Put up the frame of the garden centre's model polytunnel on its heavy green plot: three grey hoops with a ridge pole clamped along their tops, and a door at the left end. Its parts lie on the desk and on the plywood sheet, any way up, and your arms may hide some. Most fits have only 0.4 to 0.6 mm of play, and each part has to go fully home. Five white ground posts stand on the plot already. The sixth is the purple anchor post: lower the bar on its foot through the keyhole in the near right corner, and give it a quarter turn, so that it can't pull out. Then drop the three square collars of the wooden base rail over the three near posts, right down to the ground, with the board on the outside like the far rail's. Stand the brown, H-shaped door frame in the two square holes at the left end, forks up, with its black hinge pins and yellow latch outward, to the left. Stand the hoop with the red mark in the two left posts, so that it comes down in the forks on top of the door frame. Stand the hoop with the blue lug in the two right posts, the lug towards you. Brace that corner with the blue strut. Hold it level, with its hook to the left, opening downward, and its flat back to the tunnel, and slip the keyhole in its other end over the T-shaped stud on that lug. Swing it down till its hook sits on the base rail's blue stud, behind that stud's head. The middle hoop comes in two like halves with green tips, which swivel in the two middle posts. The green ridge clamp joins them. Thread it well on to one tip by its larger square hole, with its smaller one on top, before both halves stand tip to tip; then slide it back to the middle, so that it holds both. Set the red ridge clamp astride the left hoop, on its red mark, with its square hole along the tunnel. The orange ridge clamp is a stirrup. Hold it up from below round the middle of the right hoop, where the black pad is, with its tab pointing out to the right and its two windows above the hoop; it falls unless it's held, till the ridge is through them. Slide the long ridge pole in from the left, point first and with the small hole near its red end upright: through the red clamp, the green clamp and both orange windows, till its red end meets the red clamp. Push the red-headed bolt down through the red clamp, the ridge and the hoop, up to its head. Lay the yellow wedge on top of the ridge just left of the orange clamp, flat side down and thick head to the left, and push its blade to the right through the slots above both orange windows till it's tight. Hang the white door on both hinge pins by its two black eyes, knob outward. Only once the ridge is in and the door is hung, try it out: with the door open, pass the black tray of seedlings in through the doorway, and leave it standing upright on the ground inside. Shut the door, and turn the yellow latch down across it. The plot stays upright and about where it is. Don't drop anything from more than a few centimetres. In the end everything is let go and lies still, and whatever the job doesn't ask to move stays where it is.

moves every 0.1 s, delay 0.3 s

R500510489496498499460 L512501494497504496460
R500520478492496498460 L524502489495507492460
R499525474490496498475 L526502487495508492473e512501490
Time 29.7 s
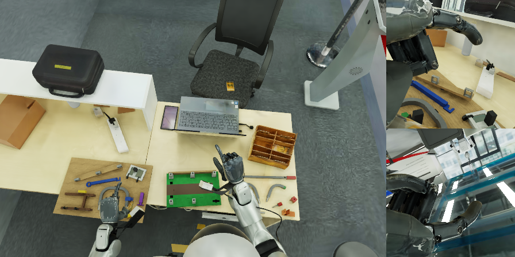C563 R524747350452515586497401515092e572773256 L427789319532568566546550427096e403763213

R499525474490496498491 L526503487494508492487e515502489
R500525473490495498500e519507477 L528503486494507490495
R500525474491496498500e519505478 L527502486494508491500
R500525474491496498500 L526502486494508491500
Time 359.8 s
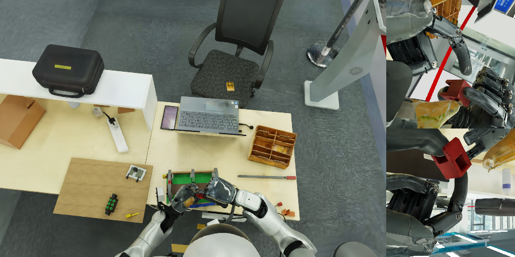C563 R509759311433571521434430528020e599768260 L501759313566429477456488411033e435774245

L496501502
L495501502
L494501502
L494500503
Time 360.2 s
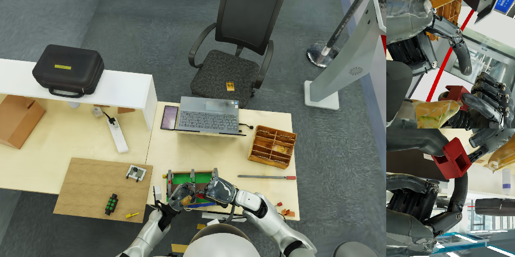C563 R509759311433571522434430528020e599768260 L499759314566429476456488411033e435774244

L495500503e504500498
L497500502e506500497
hold
hold
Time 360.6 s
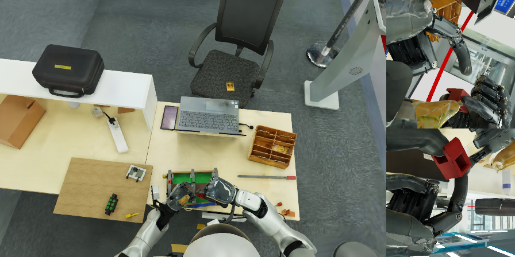C563 R509759311433571522434430528020e599768260 L496759315566429476456488411033e435774244

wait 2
R502487493503504499490
R503475485507508497490
R502474482507507498490
R503476485508508498490 L503499505498498507500
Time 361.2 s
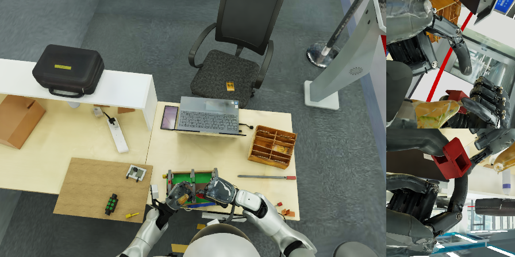C563 R509758311434571523434430529020e599768260 L496759315566429476456489411033e436774244

R505476489510511496490 L505498510495496513500
R506480493511512496490 L504496511495495514500
R506484499511511497490 L504497510495496514500
R506491505511511496490 L504497510495496514500
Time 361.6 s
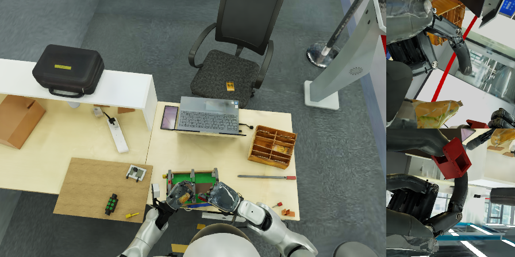C563 R511748306442571540435430530020e599769259 L497759317572433479458483411033e436774243

R507496510511512496490 L504497511495495515500
R508503516510512496490 L504496511495495515500
R508507522510512496490e512491509 L504495511495496514500
R508514526510510496490e514489512 L504495510495496512500
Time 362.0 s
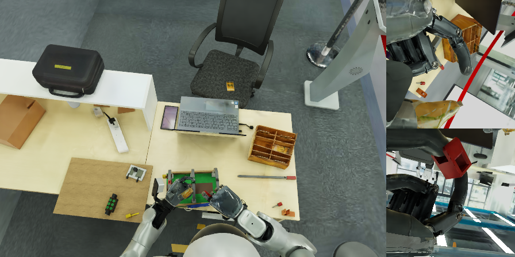C563 R514742307455565561436429530020e599769260 L500759322586449489469468411033e434775240

R508516527509509496490 L504495509497497511500e495500509
R507516523506508496490 L504494507498498509500e495499511
R505512518504505498490e506493508 L506495506499498506500
R504510515503503499490e507492509 L510495504499499504500
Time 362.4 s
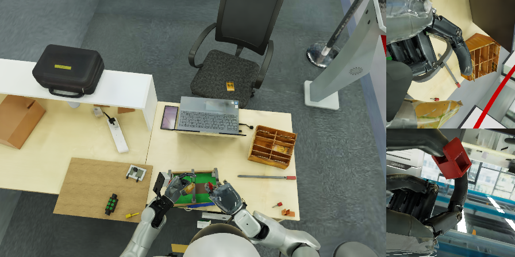C563 R517746316470557577438427530020e602766262 L501758326594467498483455412034e434775240

R503509513503503498490 L511495503
R502507510503503498490 L508494503500499501500
R501506508 L507496502500499502500e498499509
R501504506501501500490 L506496502e495499510
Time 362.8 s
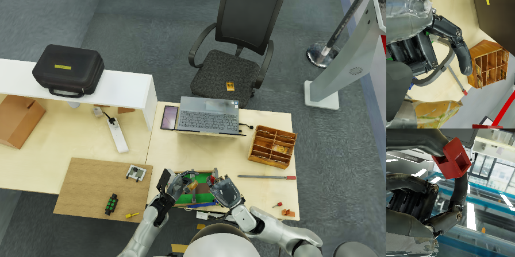C563 R520751324478553582438427530020e604764264 L504757328597476501489451414034e435774243

R501503505e503495506 L503496502
R500503504502501500490e503494507 L503497502500499501500
R501503505 L504498502
R501503505501501499490 L504497501500500501500
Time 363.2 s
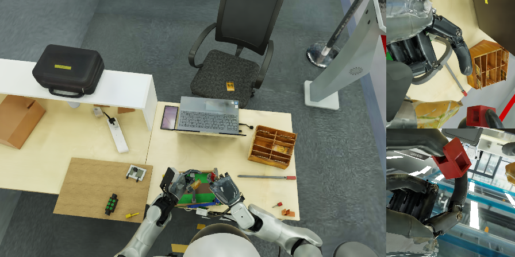C563 R520753327480551583438427530020e604764264 L507756329598478502490451414034e435774246

R501502504 L504497501e494499509
R500501502 L502497501e494499508
L499498502
L499498501
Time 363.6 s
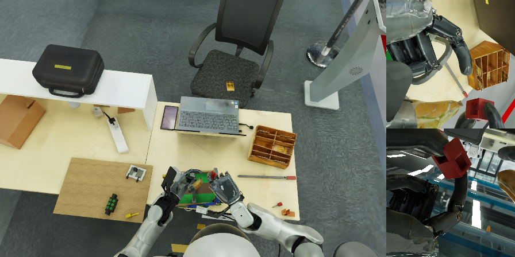C563 R521755329482550585438427530020e605763266 L509756329598479503492449414034e435774247

hold
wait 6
L507498500
L513496500
L515496499
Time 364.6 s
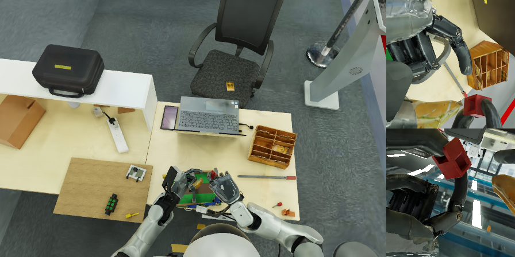C563 R521755329482550585438427530020e605763266 L509755329598480502492450414034e434774248

L509497500
L507498500e498499508
L508499500e497498509
L507499500
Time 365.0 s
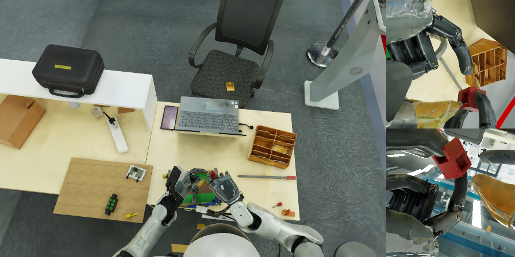C563 R521755329482550585438427530020e605763266 L513754329598480502492450414034e437774249

L506499500
L506498500
L506498500
L507499500
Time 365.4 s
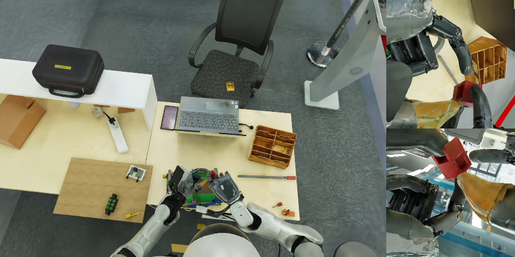C563 R521755329482550585438427530020e605763266 L515754329598480502492450414034e437773252

L505500500e499499506
L503499500e497499505
hold
hold
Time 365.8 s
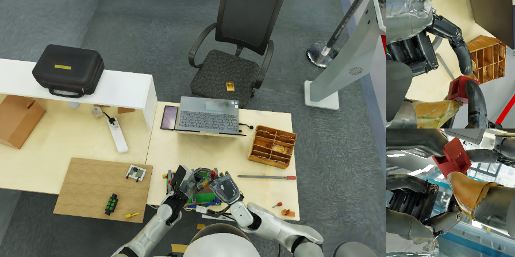C563 R521755329482550585438427530020e605763266 L518753329598479502492450414034e438773252

hold
L500501499500500500464
L500501499500500500464
L500501499500500500484
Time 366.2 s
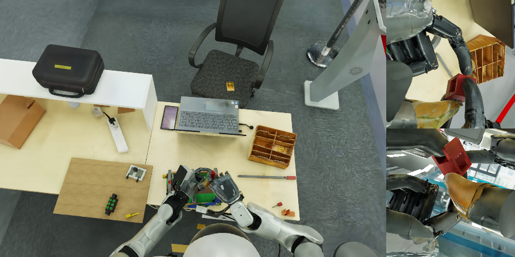C563 R521755329482550585438427530020e605763266 L518753329598479502492450414034e438773254

L500501499500500500484
L500501499500500500484
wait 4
R500500501500501500530
R500500501500501500530
R501500501500500500521
R500501499500499500506
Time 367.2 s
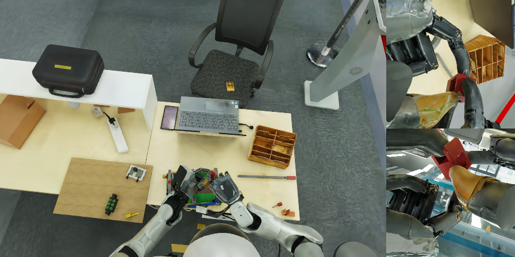C563 R521755329482550585438427530021e605763266 L518753329598479503492450414020e438773253

hold
hold
hold
hold
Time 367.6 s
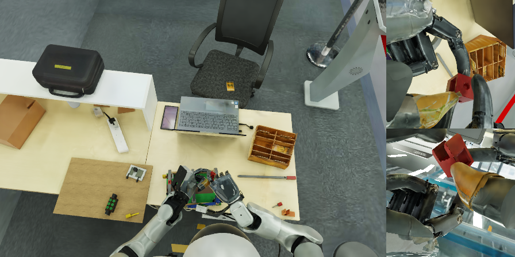C563 R521754329482550585439427530041e605763266 L518753329598480503492450414020e438773253

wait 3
R501496492
R503493486
R503492486
R502496492
R501496493
R502496493
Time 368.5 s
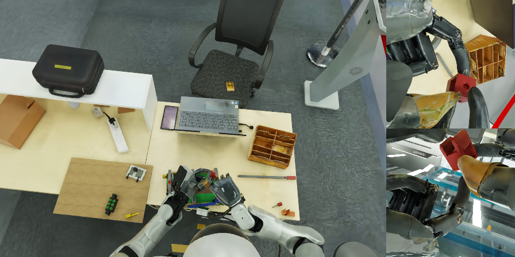C563 R521753326482550585438427530041e606763265 L518753329598479503492450414020e438773253

R502496493
R502497494
R501497494
R501496494
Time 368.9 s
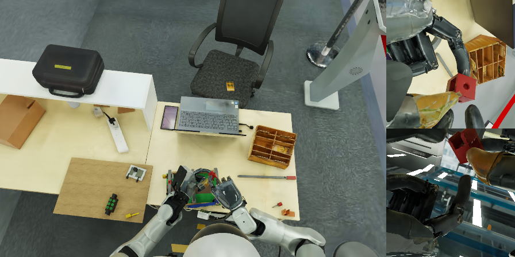C563 R522751323482550585438427530041e607763264 L518753329598479503492450414020e438773253

R501496494
R501498496
hold
hold
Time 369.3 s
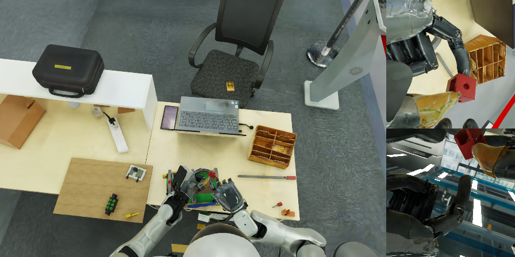C563 R523749320482550585438427530041e607763264 L518753329598479503492450414020e438773253

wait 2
R497510493496495499496 L486498502504503506490
R494520486491489498500 L472496503508505512490
R494524484489486498500 L463500505510505514490
R494523485489486499500 L463505504511505514490
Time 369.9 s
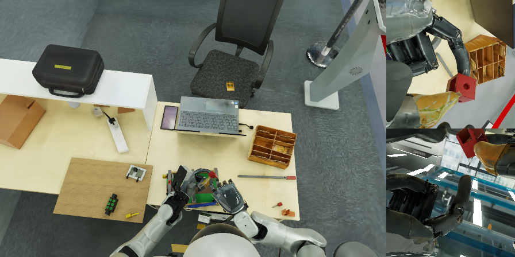C563 R522750319481551584438427529041e608763263 L517753329598481501491451413020e436773254

R495524485489487499500 L463511505510505515490
R494524485489487498500 L463513505510505515490
R497515492494493499500 L477508504506503508490
R497513493495493499500 L478511504505503508490
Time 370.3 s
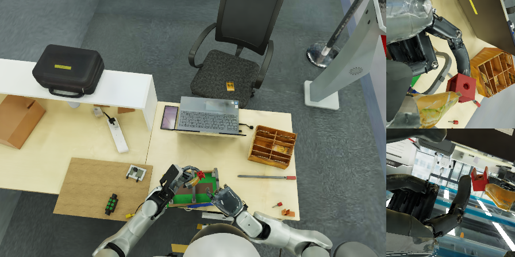C563 R520759312466563570431433527041e612762261 L504753330600500491492462408020e421770258

R495519488491489499500 L473516502507504511490e469485505
R497514492493493499500 L476513504506502509490e474487504
R497512493494493499500 L477516503506503509490
R495517489492490499500 L474520503507504510490
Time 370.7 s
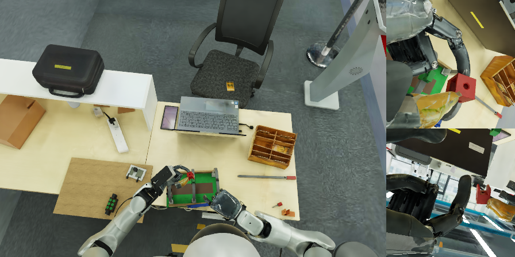C563 R517767307458572556426438524041e614761261 L494757330598515486491470405020e409766260

R497515493494492499500e497504496 L477519504505503509490
R497513493494492499500e496505496 L478520503505503509490
R495515491493492500500 L477523502507504509490
R495514492493492500500 L477524503506503509490
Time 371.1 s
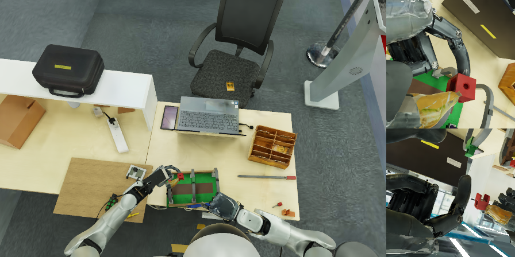C563 R516773303453578542422441521041e614761261 L485764331594529483489478403020e400762261

R497509495496495500500 L486515502503501505490
L491513502502501503490
L493515501501501503490
L494515501501500503490
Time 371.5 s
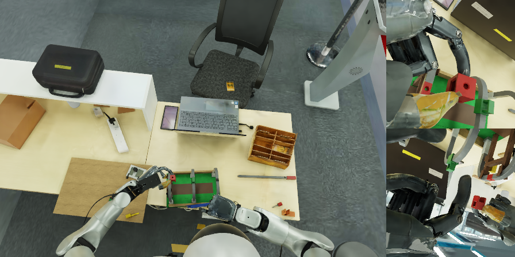C563 R514779299450581529419444517041e613762260 L477772332589541481487485402020e395758261

L495512500
Re497504496 L496511500501500501490
Re497504496 L497510500
L498507500500500501490
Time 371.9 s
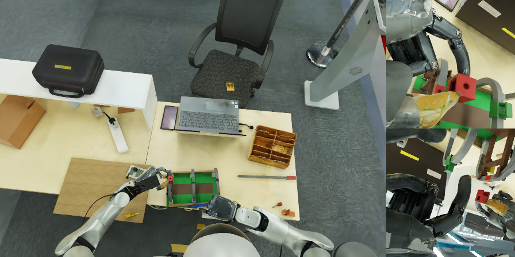C563 R514780299449581529419444517041e613762260 L474777332587545481486487402020e394758261

L498506500
L498506500500501500490
L498507500501501501490
L498505500
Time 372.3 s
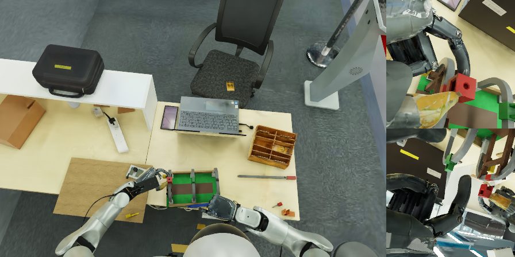C563 R514779299449581529419443517041e612763259 L473780333587547482486488402020e394758261

L499502501
hold
hold
hold
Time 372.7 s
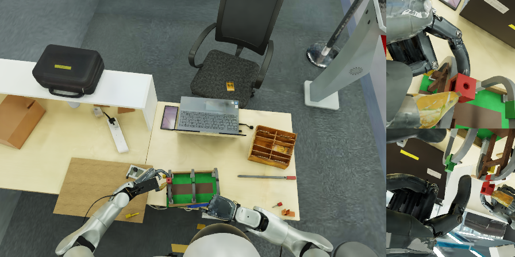C563 R514779299449581529419443517041e612763259 L472783332586548481485488402020e395758261

hold
L501502500
L501503500501499499490
L501504500
L500506499
L500506499
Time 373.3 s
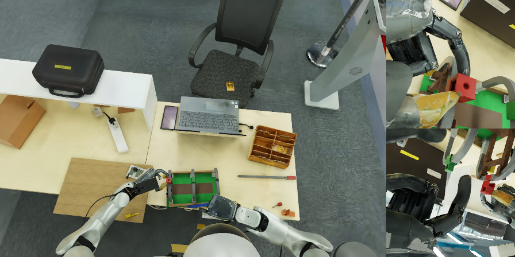C563 R514779299449581529419443517041e612763259 L472783333586547482485489402020e395758261

L500506499
L500506499
L500505499
L500506499
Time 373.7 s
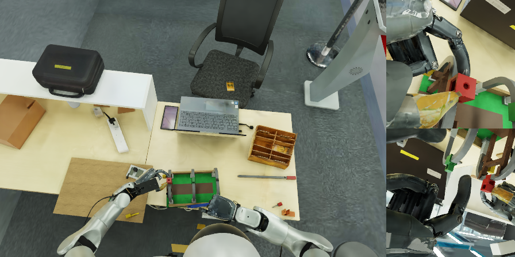C563 R514779299449581529419443517041e612763259 L472785333586547482486490402020e396759261

L500507499
L500506499
L500503499
L500502499
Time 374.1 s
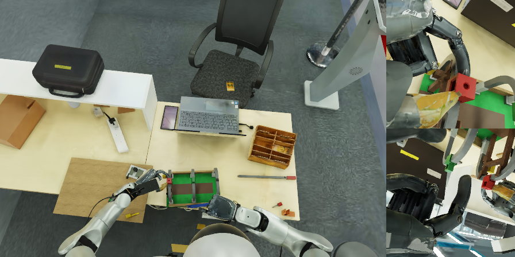C563 R514779299449581529419443517041e612763259 L472787333586547482486490402020e396759261

L500502499
L500502499
L500502499
hold
hold
L500500500
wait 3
L500500500500500500522
L500500500500500500522
L500500500500500500515
hold
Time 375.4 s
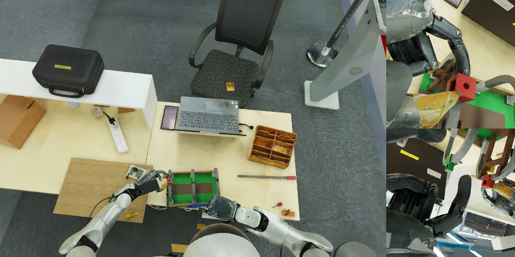C563 R514779299449581529419443517041e612763259 L473787333587547482486490402020e397760261

hold
hold
hold
hold
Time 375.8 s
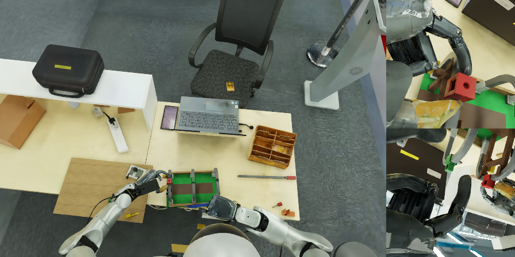C563 R514779299449581529419443517041e613763259 L473787333586547482486489402032e396759261

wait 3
R512500508498507497485 L487493503
R525500517496514494485 L474486506
R518500512498510496495 L479490505
R516501511498509497500 L479489503500500500505
R522502515496512495500 L472485501499501498505
R519501513497510496500 L474488502
R516502511498508497500 L475489499500500499500
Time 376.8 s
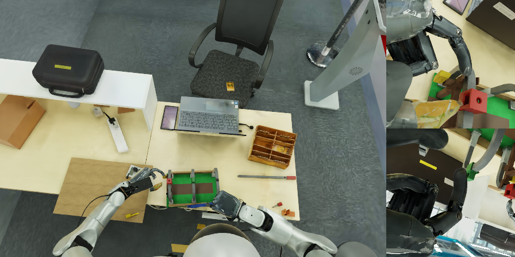C563 R521779304458585533419449530026e615762258 L466783334587546482485489402033e392757260

R517504512497509496500 L471486496499500497500
R519504513497511496500 L465485497498500497500
R513502508499507497500 L476491497
R513504508498507497500 L476491497499500498500
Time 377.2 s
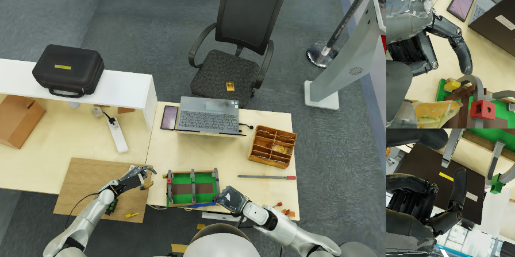C563 R528780310469589534422455544026e617761257 L456777334588543481484489402035e386752259

R517505512497509496500 L471487494498501496500
R519505513497510496500 L465486495498501496500
R513504509498507497500 L475491496
R513505509498507497500 L476492495498500497500
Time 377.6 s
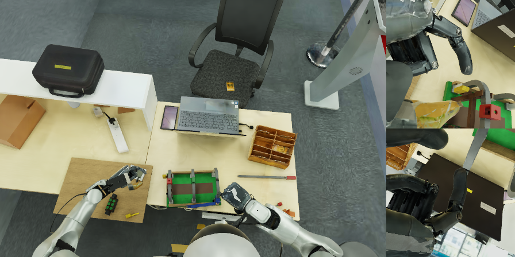C563 R535782314477591535426461555026e618760256 L445772332590538479482488402035e381747256

R517507512498510497500 L471489491497501493500e493494490
R519508513497511496500 L466488490496501493500e493494489
R513506508497507497500 L477494492497500496500
R515506511498508497500 L480498486496501493500
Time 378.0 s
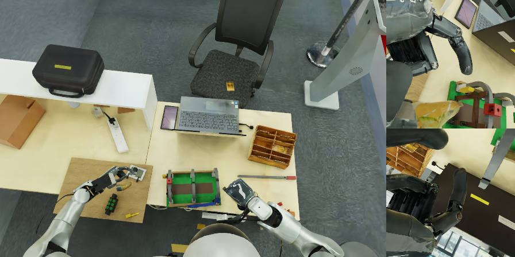C563 R541784318486593534431466564026e619760256 L434767330592531477480488403035e376742254

R523510517497513495500 L478498477494503487500
R519508513497510496500 L481501482495502490500e502507488
R515508511497508497500e491508497 L500511484496501492500e510519487
R518509513497510496500e488510496 L517521480496501490500
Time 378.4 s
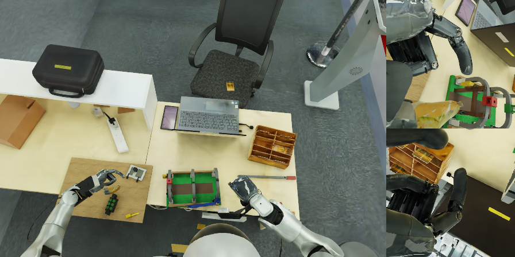C563 R548787323496595532440472575026e618761256 L425763324595518473475486404035e375741250

R518512513497512496500 L522524476495503489500
R522513516497513495500 L513513487497502494500
R525515518496514495500 L504505496498500497500
R518510514497510496500e486508500 Le509510495
